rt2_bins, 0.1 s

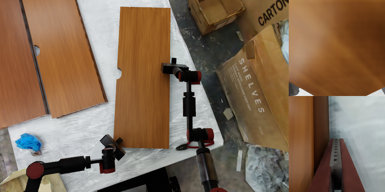R 636 -467 19, 46 -8 -88, -33 -94 -9, 0. L 264 -18 17, 0 3 -100, -88 -48 -1, 51. Camera 326 -212 1191, 14 -4 -99, -28 -96 0

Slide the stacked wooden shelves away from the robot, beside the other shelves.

0 130 129 128 128 127 130 255 129 127 128 128 129 130 79
